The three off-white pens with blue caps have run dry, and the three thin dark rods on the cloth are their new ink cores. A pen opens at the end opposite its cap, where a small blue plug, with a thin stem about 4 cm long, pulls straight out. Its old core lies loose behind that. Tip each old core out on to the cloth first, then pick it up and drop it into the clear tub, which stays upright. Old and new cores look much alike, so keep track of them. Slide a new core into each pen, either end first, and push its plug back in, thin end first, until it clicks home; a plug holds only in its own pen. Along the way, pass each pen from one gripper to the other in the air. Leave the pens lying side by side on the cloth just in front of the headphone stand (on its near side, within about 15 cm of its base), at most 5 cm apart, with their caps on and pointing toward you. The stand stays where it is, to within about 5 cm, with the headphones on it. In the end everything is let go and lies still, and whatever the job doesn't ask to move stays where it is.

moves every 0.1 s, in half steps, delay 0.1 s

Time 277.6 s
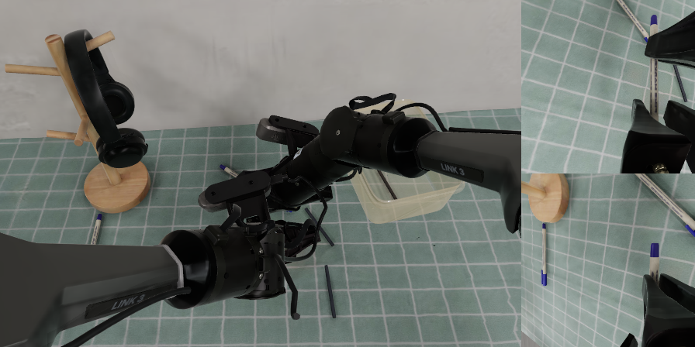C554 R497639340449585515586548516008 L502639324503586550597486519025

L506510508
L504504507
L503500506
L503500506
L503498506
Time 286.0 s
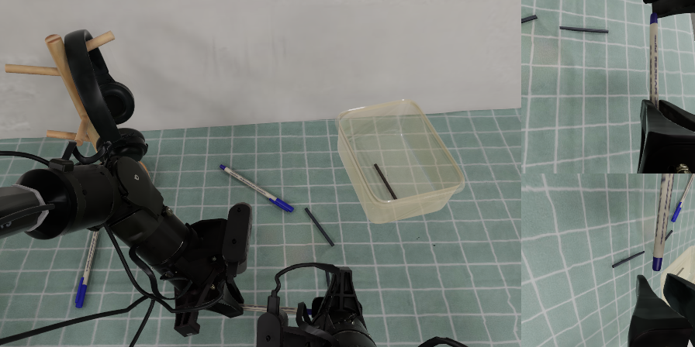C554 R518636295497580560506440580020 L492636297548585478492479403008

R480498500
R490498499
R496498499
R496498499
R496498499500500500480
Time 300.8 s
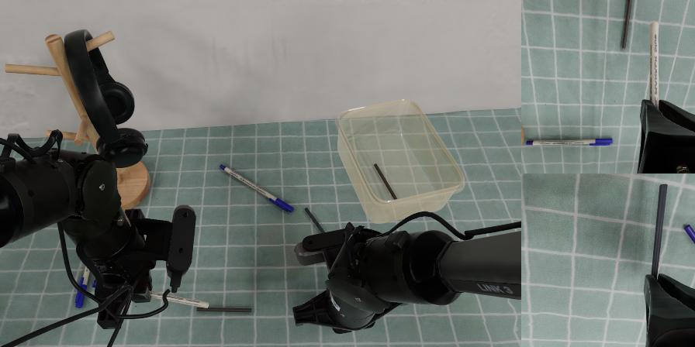C554 R527653301506599512598492519004 L463635302507599492499492400008

R513454487513470484497 L583504492488502463494
R508458491510474487497 L569504495490500470494
R510456490511474486497 L576502494490500468494
R511454489513472484497 L586502492488500463494
R508460491513476487497 L573502494491502469494
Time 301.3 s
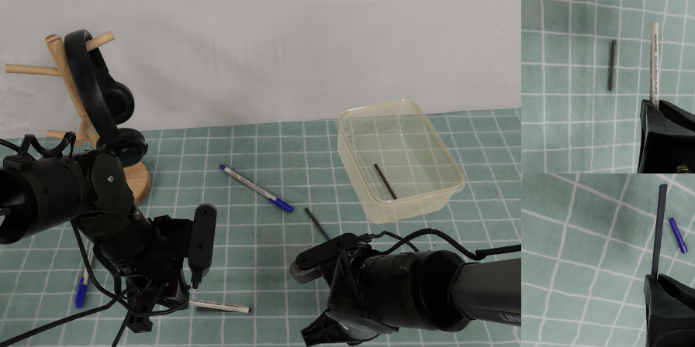C554 R530648297515597518591480536004 L476636299527595485496485401008

R508460491513474487497 L579502493491500469494
R510458490514472486497 L585502493488500466494
R507460493514476489497 L575502495490500470494
R510456493515474487497 L551500499494498480494
R513454490515470484497 L527500504498498490494
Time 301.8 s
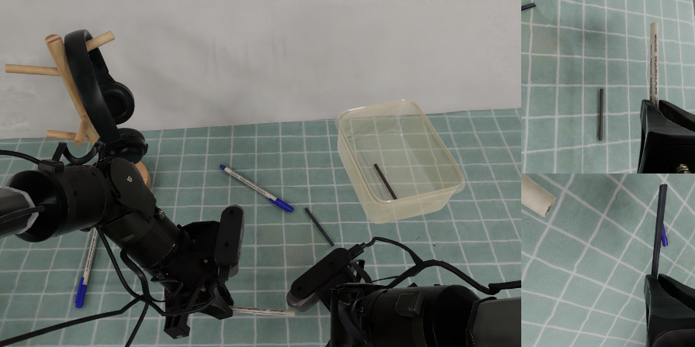C554 R533644293522594528579466552004 L489636297546586478492480402008

R515452487518464481497 L516500504
R515450487520462480497 L511502503
R513452490521464481497 L511504503
R508454491520468483497 L510504504
R504462496517476489497 L507502504
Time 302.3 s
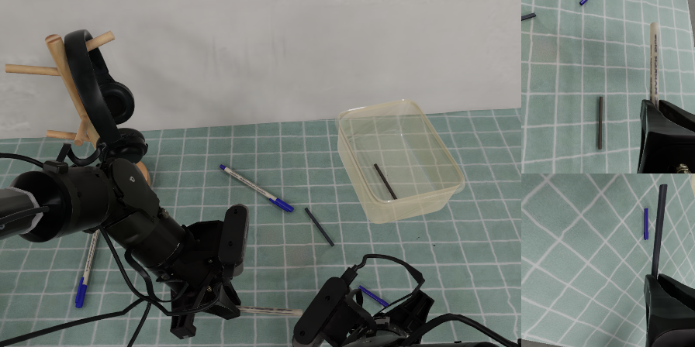C554 R537639289527586543557450566004 L491636297548585478492479403008

R494470497514482494497 L506500506
R486474500510486498497 L503500506
R480478500508488500497
R479478499508488500497
R476480499508488500497
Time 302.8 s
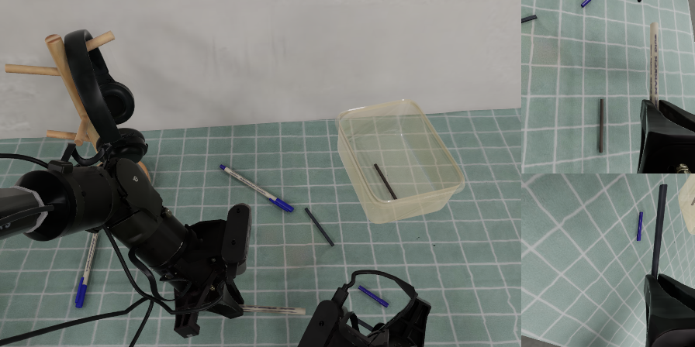C554 R536636287526582551544443569004 L492636297549585478492479402008

R480482503507492501497
R484482504506496503497
R486482506504498504497
R487482504504500504497
R487482504504500504497
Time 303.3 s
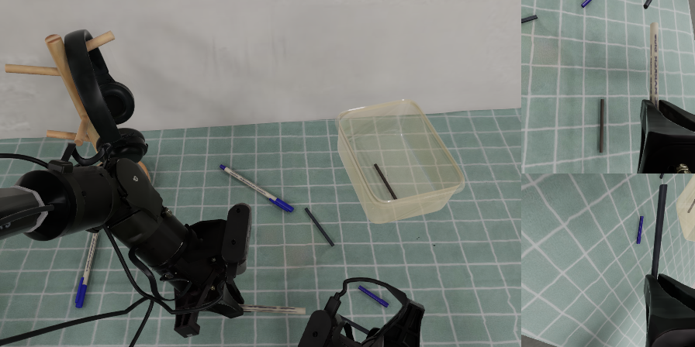C554 R535636287525581553540441570004 L492636297549585478492479402008

R489482506504500504497
R490486504
R493490504
R496492501
R497494500
